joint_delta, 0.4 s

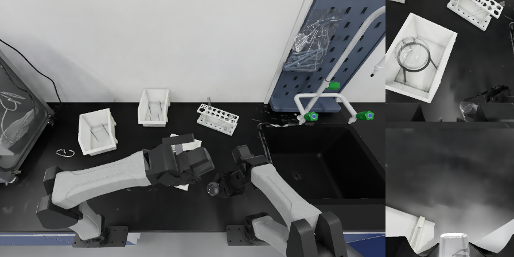R joints 13 64 37 -56 -24 89, 149 -147 86, 2 43 -90, -96 -23 -13, 40. L joints -75 98 101 -71 -30 -74, 148 -61 217, 57 -18 -80, 2 -97 23, 22. Camera -112 -64 812, 62 0 -78, -1 -100 0

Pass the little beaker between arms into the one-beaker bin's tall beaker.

R493488496504514500460 L455611584464498421501
